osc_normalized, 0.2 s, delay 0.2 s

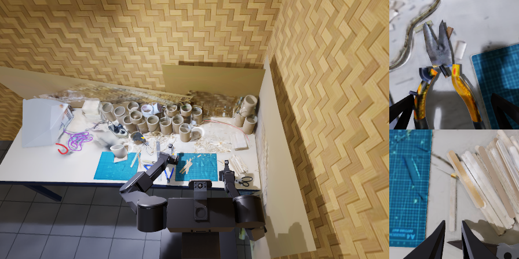R 368 -191 43, 52 -1 -85, -1 -100 0, 21. L 507 199 23, 47 -14 -87, -27 -96 1, 99. Camera -193 19 1435, 56 0 -83, -1 -100 -1

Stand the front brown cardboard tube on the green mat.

[0.000, 0.000, 0.000, 0.000, 0.000, 0.000, 0.58, 0.067, -0.014, 0.053, 0.004, -0.002, 0.059, -0.56]
